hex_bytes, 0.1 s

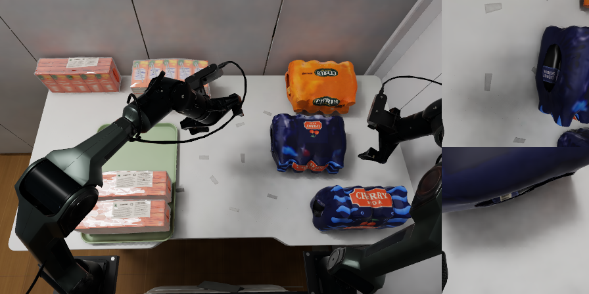R 441 739 347, -24 96 17, 43 -5 90, 99. L 22 657 367, 48 85 22, 84 -52 16, 100. Camera 862, 2 92 40, 100 -2 0

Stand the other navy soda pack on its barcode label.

8027FE7FB7FE81884E0037EB82E8577DE7ED7F2000
